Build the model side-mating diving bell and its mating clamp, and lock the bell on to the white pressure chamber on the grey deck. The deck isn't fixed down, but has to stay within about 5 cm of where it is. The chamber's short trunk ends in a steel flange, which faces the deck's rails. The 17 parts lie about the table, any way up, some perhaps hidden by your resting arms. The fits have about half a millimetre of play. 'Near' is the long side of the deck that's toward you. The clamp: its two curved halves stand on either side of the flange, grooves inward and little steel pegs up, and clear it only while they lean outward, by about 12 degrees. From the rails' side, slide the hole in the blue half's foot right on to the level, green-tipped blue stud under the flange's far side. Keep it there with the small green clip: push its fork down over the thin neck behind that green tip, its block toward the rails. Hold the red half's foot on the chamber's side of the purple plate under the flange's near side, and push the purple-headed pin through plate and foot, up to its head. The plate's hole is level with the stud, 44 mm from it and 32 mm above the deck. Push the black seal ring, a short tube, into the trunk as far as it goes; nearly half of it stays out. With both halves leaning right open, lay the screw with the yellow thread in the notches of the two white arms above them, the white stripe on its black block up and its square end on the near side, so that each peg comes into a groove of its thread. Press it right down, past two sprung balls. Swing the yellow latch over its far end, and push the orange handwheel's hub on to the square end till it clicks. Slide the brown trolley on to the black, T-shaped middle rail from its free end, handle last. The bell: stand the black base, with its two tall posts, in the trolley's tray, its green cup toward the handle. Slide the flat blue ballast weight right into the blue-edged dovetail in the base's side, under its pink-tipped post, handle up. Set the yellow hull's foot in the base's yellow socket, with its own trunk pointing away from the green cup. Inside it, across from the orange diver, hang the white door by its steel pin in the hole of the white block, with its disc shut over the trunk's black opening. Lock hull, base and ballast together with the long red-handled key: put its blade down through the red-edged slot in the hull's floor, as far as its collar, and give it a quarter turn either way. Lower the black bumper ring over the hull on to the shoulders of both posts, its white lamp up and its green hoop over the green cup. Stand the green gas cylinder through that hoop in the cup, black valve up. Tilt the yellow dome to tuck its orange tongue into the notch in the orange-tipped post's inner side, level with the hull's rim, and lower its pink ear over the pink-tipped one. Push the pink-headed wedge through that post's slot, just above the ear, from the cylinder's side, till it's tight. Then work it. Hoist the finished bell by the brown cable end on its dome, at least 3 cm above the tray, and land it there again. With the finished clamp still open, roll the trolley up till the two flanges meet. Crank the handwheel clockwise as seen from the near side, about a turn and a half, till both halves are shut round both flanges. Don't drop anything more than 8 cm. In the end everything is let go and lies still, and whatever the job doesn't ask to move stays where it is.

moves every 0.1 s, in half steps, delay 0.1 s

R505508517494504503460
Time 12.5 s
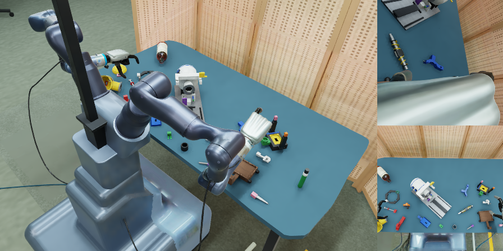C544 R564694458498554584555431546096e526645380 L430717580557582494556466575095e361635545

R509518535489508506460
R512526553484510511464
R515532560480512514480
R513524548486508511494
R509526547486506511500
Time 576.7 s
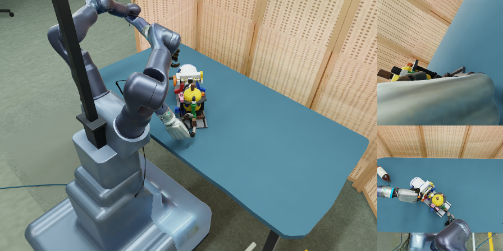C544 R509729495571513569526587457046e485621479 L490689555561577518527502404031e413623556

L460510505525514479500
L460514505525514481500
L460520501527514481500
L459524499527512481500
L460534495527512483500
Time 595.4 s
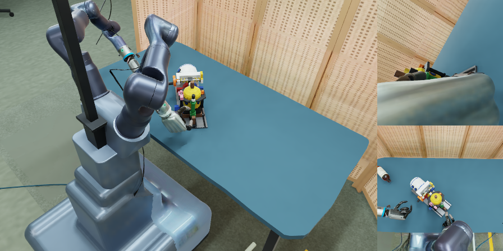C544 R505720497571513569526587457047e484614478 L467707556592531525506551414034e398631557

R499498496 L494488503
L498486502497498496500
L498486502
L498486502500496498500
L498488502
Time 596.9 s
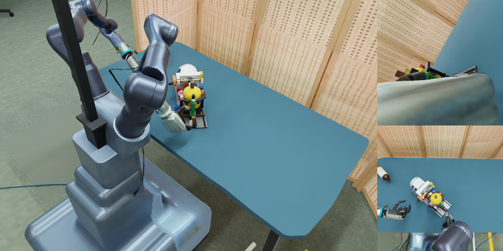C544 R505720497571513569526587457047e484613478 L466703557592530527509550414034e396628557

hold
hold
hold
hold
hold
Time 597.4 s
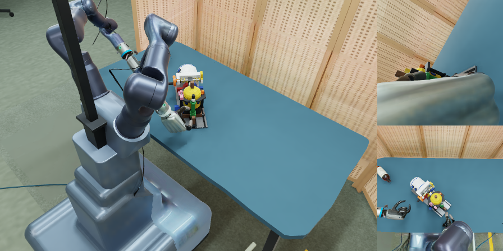C544 R505720497571513569526587457047e484613478 L466703557592530527509550414034e396628557

done
